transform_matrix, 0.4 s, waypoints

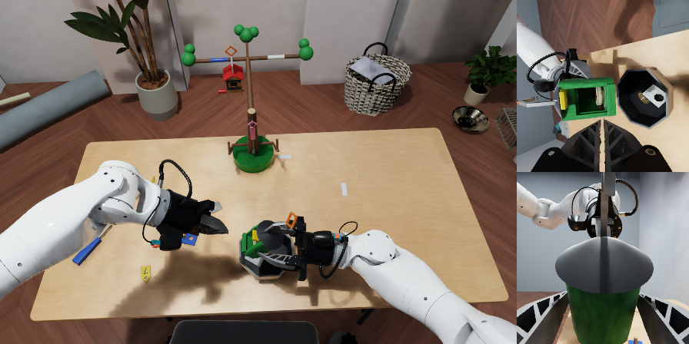R 361 -15 192, 2 98 20, 100 -2 0, 56. L 375 64 228, 1 -76 -65, 4 65 -76, 0. Camera 5 -15 974, 57 1 -82, 1 -100 -1
right matrix: -0.003 1.000 0.021 0.361 -0.201 -0.021 0.979 -0.015 0.980 -0.001 0.201 0.192; gripper: 0.056
left matrix: -0.999 0.045 0.012 0.375 0.020 0.652 -0.758 0.064 -0.042 -0.757 -0.652 0.228; gripper: 0.000

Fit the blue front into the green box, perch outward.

right gripper: 0.016
left matrix: -0.898 -0.441 0.002 0.382 -0.351 0.713 -0.607 0.094 0.266 -0.546 -0.794 0.193; gripper: 0.015
